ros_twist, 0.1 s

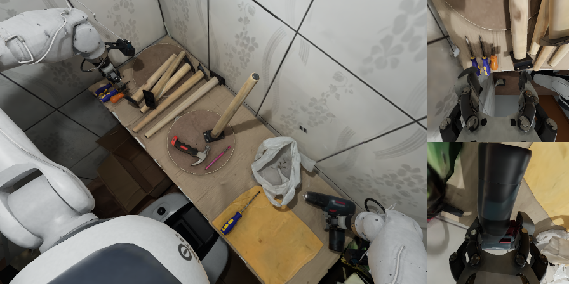R 512 -321 29, -3 2 -100, -69 72 4, 72. L 273 635 131, 0 0 -100, 0 -100 0, 79. Camera 232 30 840, 20 21 -96, 73 -69 0

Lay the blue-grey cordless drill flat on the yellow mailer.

right_twist: {linear: {x: 0.003, y: -0.001, z: 0.004}, angular: {x: 0.00, y: 0.00, z: 0.00}}
right_gripper: {position: 0.031}
left_twist: {linear: {x: 0.000, y: 0.000, z: 0.000}, angular: {x: 0.00, y: 0.00, z: 0.00}}
left_gripper: {position: 0.079}
